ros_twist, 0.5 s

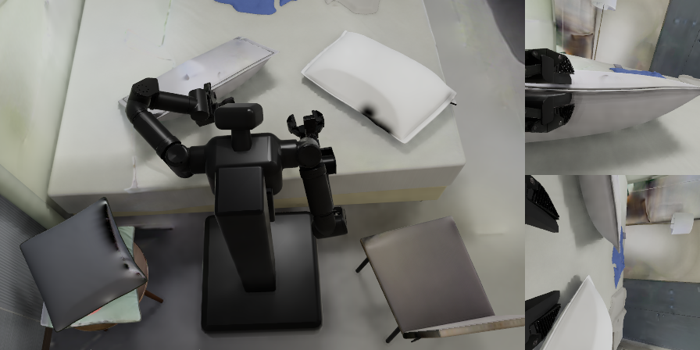R 381 -234 215, 96 13 -24, 14 -99 2, 82. L 546 182 203, 92 3 -39, -37 -24 -90, 14. Camera -817 -131 1953, 46 4 -89, -3 -100 -6

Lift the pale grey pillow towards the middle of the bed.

right_twist: {linear: {x: 0.043, y: 0.087, z: 0.032}, angular: {x: -0.09, y: -0.04, z: 0.25}}
right_gripper: {position: 0.082}
left_twist: {linear: {x: 0.001, y: 0.001, z: 0.001}, angular: {x: 0.01, y: -0.01, z: -0.01}}
left_gripper: {position: 0.045}
